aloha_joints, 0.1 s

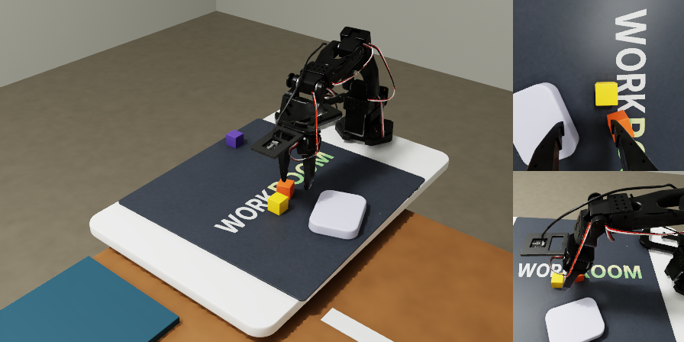R joints 8 21 -13 63 85, 280 -31 60, 31 -4 -95, -25 -97 -4, 39. Camera 1054 290 606, -75 -38 -54, -45 89 0
[0.131, 0.372, -0.234, 1.107, 1.490, 0.34]

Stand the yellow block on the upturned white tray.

[0.158, 0.493, -0.412, 1.203, 1.517, 0.32]
